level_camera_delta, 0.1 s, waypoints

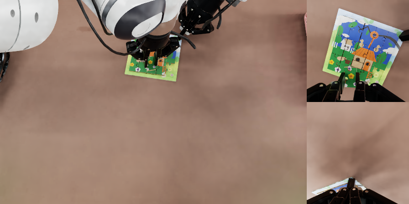R 93 848 502, -45 83 -34, 70 10 -71, 0. L 1 817 404, -7 100 -7, 98 8 16, 23. Camera 866, 1 94 33, 100 -1 0

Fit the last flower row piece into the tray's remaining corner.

R500500500500500499501 L526505503504519503490
